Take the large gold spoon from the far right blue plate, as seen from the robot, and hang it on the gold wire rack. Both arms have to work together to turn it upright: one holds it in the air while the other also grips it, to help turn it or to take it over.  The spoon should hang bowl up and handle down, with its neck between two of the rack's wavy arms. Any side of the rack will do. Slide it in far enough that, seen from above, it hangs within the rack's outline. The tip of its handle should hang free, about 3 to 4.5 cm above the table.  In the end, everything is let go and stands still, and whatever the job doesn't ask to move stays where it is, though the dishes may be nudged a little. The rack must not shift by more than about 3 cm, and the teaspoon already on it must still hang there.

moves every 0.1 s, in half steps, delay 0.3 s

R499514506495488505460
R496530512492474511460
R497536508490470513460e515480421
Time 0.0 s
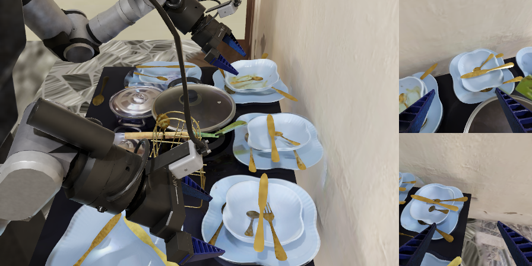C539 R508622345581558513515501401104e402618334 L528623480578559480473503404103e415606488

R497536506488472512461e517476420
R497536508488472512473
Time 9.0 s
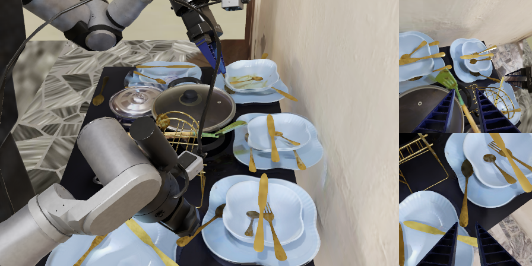C539 R493651365528587540580501441030e420605311 L513608441545569443464456418037e432596487

R501510508495506505500e518492499
R503510507495506503500e517490497
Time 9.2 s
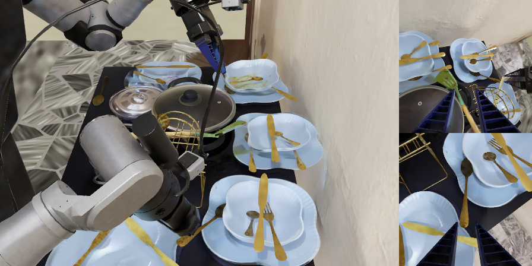C539 R493652366528588538579501439030e421605312 L513608441545569443464456418037e432596487

R504512503493504503500
R501510504493504503500
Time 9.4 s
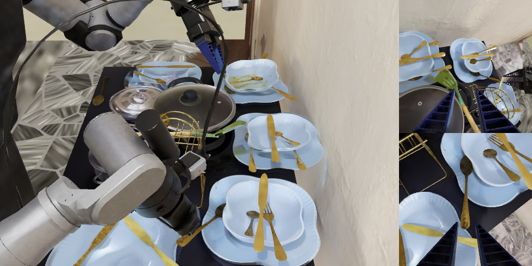C539 R493653367528589535578501437030e422605313 L513608441545569443464456418037e432596487

R499504504
hold
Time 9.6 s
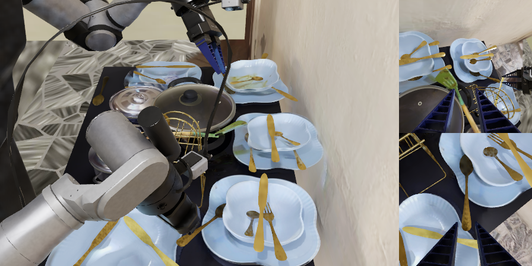C539 R493654367527590533576501435030e424604313 L513608441545569443464456418037e432596487

hold
hold
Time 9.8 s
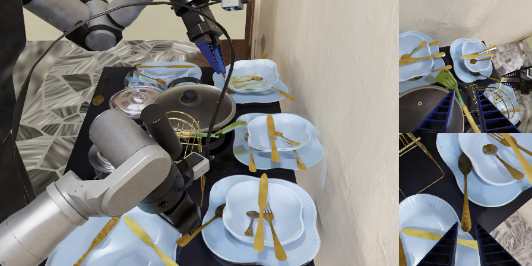C539 R493655368527591531575500434030e425604314 L513608441545569443464456418037e432596487

hold
hold
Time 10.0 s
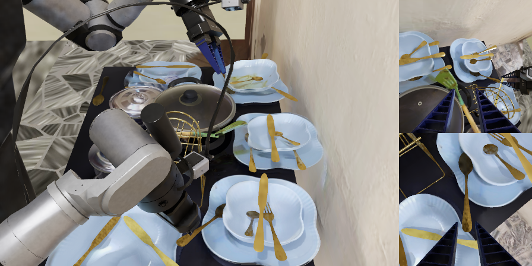C539 R493655368527591531575500434030e425604314 L513608441545569443464456418037e432596487

R507518507
R512532512
R508528513
R507522509500502500500
R506522511
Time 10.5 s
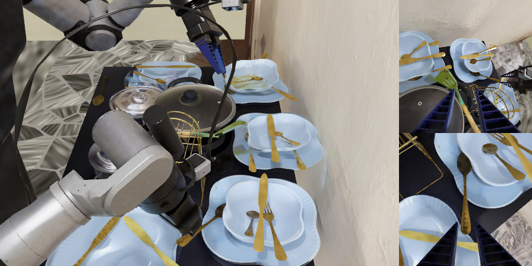C539 R494658368527591531575500434030e425605315 L513608441545569443464456418037e432596487

R504520511
R505514507
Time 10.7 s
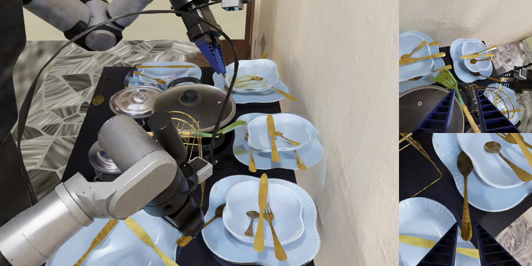C539 R495660369527591530575500434030e425605316 L513608441545569443464456418037e432596487

R505512505
R503512505
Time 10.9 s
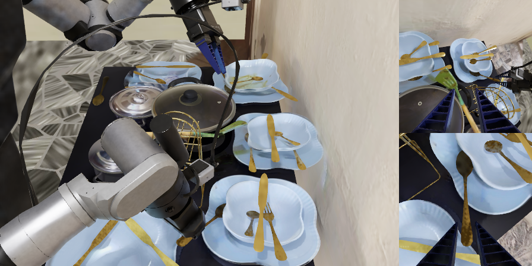C539 R496663370527591530574500433030e425606317 L513608441545569443464456418037e432596487

R501512504
R501512504
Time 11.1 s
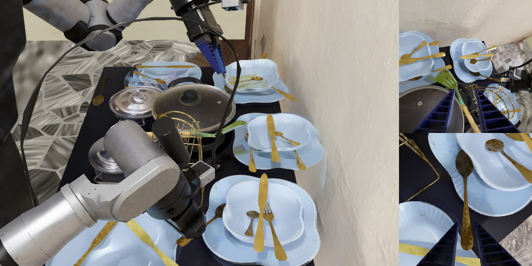C539 R496664371527591530574500433030e425606318 L513608441545569443464456418037e432596487

R501512504
R501508504
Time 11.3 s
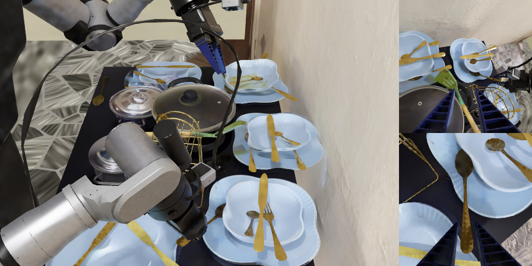C539 R496665371527591530574500433030e425606318 L513608441545569443464456418037e432596487

R499504504
hold
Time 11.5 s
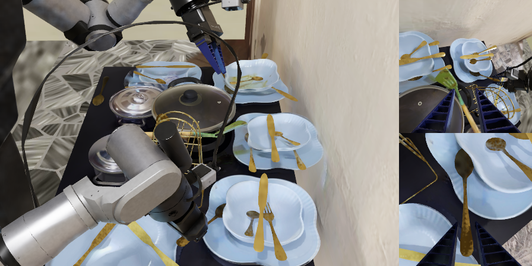C539 R497666371527591530574500433030e425606319 L513608441545569443464456418037e432596487

hold
hold
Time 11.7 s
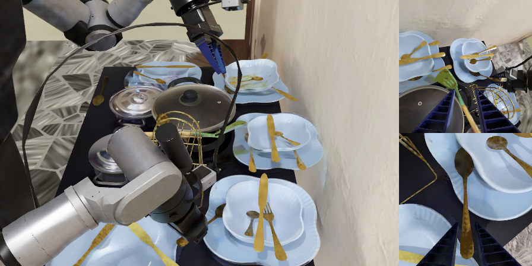C539 R497667371527591530574500433030e425606319 L513608441545569443464456418037e432596487

R500500502502500500470
R500500500500500500470
R500500500500500500484
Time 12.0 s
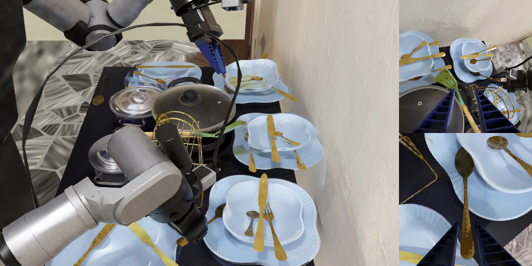C539 R497667372527591530574500433030e425606319 L513608441545569443464456418037e432596487

R500500500500500500487
R500500500500500500487
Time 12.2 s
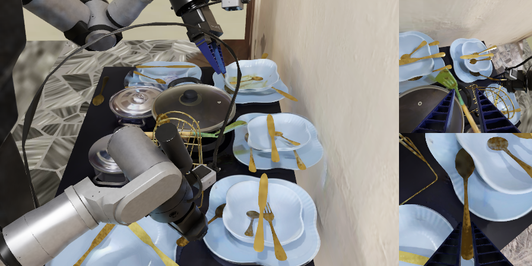C539 R497667372527591530575500433016e425606319 L513608441545569443464456418037e432596487

R500500500500500500487
hold
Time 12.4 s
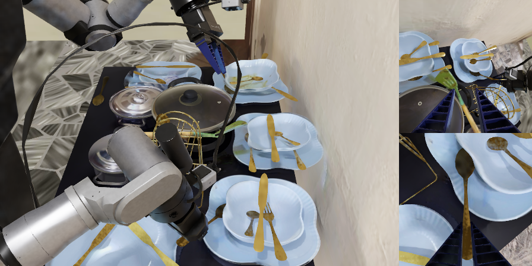C539 R497667372527591530574500433014e425606319 L513608441545569443464456418037e432596487

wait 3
R500494500501500506490
R498490500500500510490
R500488500500500510490
R500488502500500512490
R502486500500500512490
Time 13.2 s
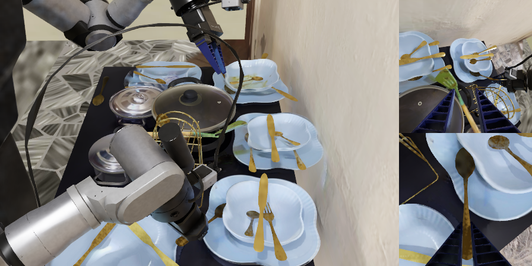C539 R496667372524592530574502433014e427606319 L513608441545569443464456418037e432596487

R502486500500500510490
R500488500501500508490
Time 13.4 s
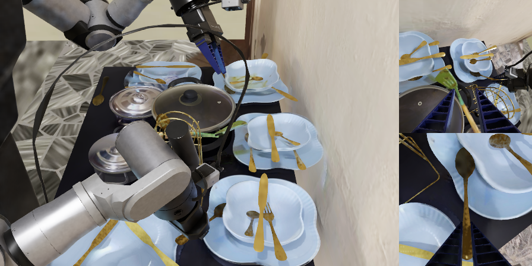C539 R496666372520593530574505433014e429605320 L513608441545569443464456418037e432596487

R496488501501500508490
R496488499499500506490
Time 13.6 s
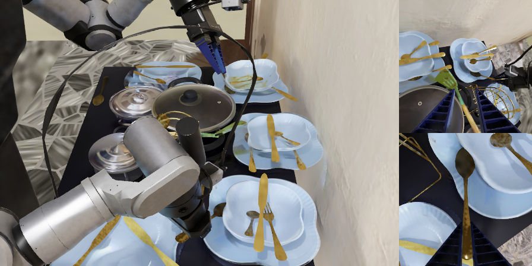C539 R496664372516594530574509433014e431604321 L513608441545569443464456418037e432596487

R496488499499500504490e512484488
R494490501501502504490e511484484
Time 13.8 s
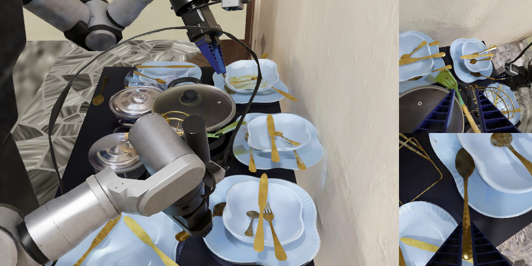C539 R495663372513594530574511433014e433603321 L513608441545569443464456418037e432596487

R496490497
R494490499
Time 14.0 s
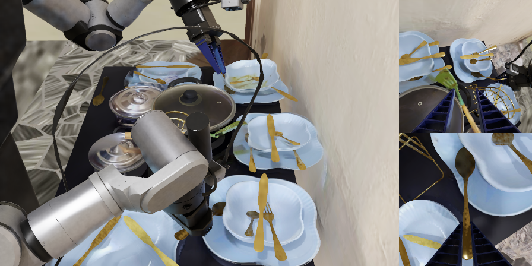C539 R495662372511595530574513434014e434602321 L513608441545569443464456418037e432596487

R492490499500500502490
R490492496e505488485
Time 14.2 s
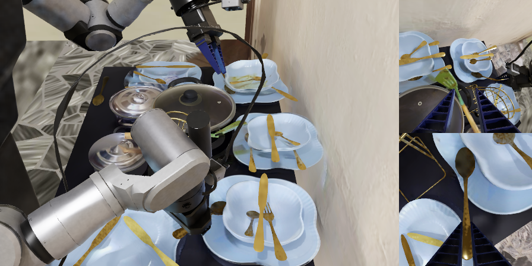C539 R494661372510595530573514433014e435601320 L513608441545569443464456418037e432596487

R492492497e504486478
R494490497
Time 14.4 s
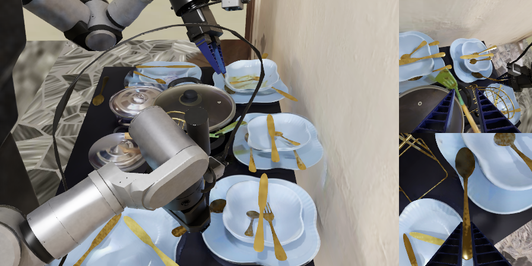C539 R493660372510595530573514433014e435600319 L513608441545569443464456418037e432596487

R494490501
R492490499500500498490
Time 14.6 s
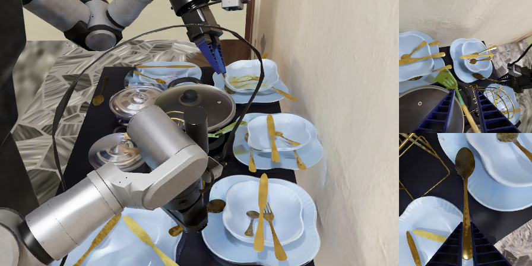C539 R492660372509595530573515433014e435599318 L513608441545569443464456418037e432596487

R490492496
R491492494500500498490e498488477
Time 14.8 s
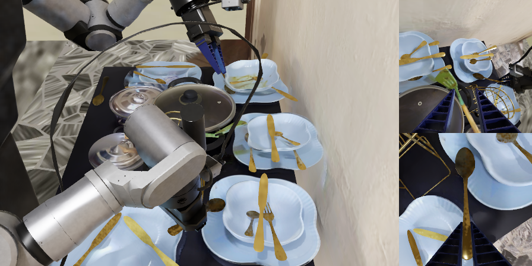C539 R492659372509595530573514433014e435599317 L513608441545569443464456418037e432596487

R492490497499500496490e500486474
R492490497
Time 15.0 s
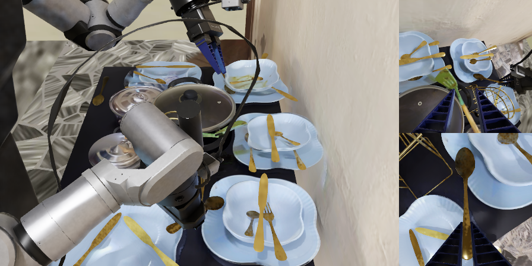C539 R491658372510595531573514433014e435599316 L513608441545569443464456418037e432596487

R494490501501500496490
R494492497
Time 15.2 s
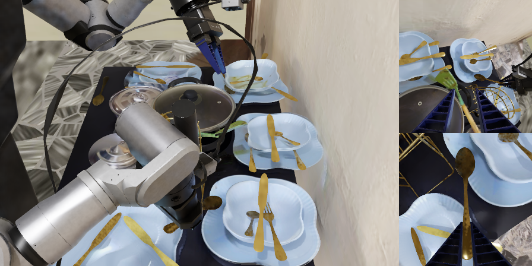C539 R490657372511595531573514433014e435598314 L513608441545569443464456418037e432596487

R493492495501500496490
R495490495e495488479
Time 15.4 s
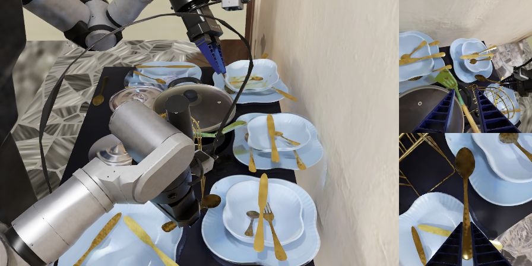C539 R489656372512595530574512433014e434597313 L513608441545569443464456418037e432596487

R497494495e501488484
hold
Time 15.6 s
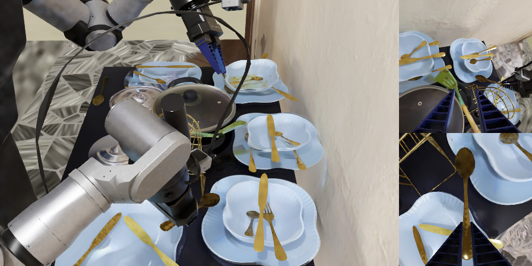C539 R488656372513594531574512434014e434597312 L513608441545569443464456418037e432596487

hold
hold
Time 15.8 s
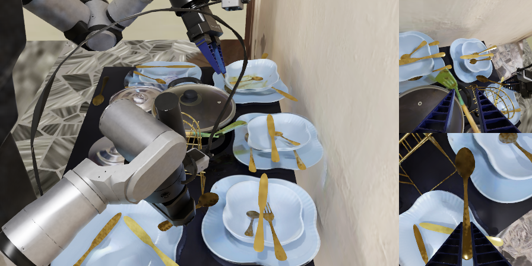C539 R488655371513594531574511433014e433596310 L513608441545569443464456418037e432596487

R499482496
R495468493
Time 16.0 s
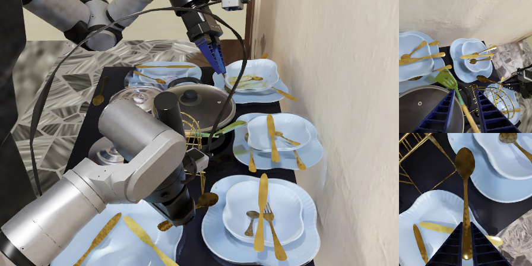C539 R487655371514594531574511433014e433596310 L513608441545569443464456418037e432596487

R497452483501500496490 Le494488523
R498446477503500494490 Le491484529
R500446478510496489490e484470451 L499508506
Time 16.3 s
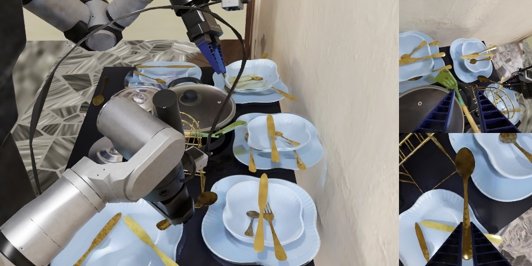C539 R487653371513594531574511433014e433595309 L513608441545569443464456418037e432596487

R499452482516494486490e469472444 L498506502
R501458482521492483490 L483494479492504509500
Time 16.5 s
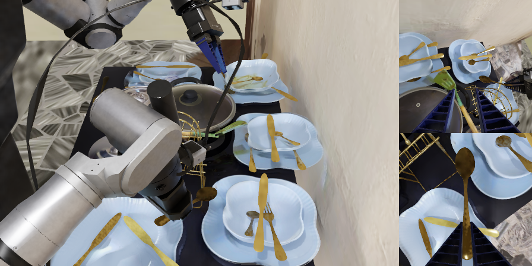C539 R486649370514594531574511434014e434594308 L513607440545568442464455419037e432595489

R500462488524492480490 L467482456485508518500e508482511
R500476490514496486490 L478482464488506510500e505480517
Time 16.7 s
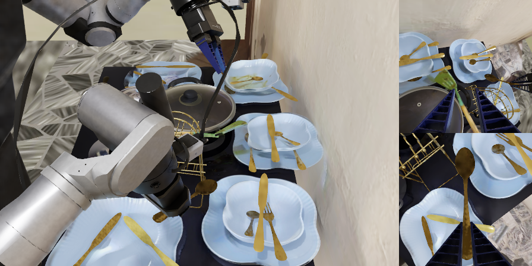C539 R486642368518592536576511436014e431591302 L513608441545568443464455418037e432594490

R499480494514496488490 L479486470490506511500
R502476498521492483490 L465480452485508518500
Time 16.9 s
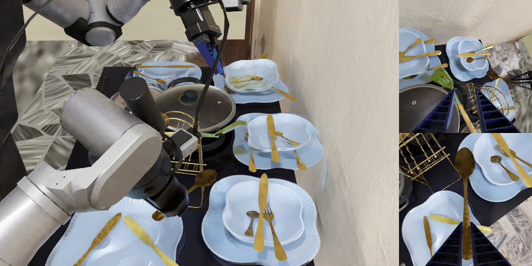C539 R487638366523587544579511439014e426589297 L510607437541568439464450421037e432594491

R499486492514496488490 L478484464490506513500
R499486496512498488490 L476484464488508510500e504486511
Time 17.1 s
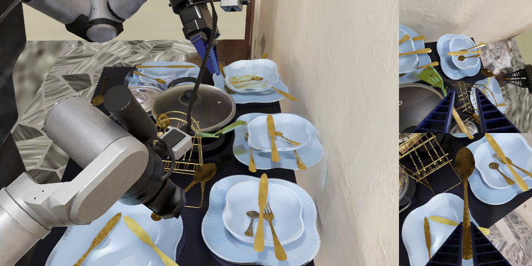C539 R487635366526583550580510441014e421590294 L508605434537567435465445424037e433592492

R497476504519494483490 L465480452483508517500e504484511
R496486499514496490490 L477488468492506513500
